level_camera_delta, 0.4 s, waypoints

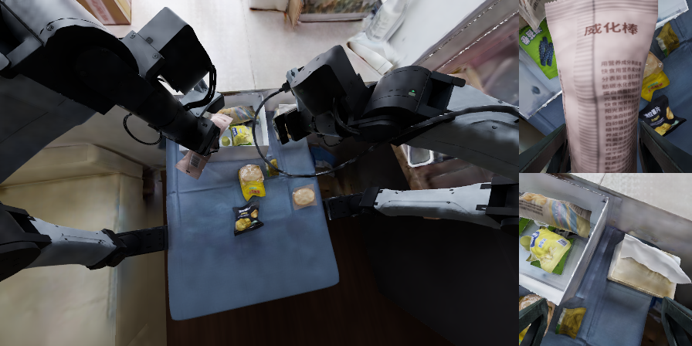R 109 355 231, -24 82 53, 86 -6 50, 97. L -115 348 150, 17 98 5, 88 -13 -45, 59. Camera 569, 6 98 21, 100 -6 0

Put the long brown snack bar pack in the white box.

R500500500500500500501 L493503556506561487498
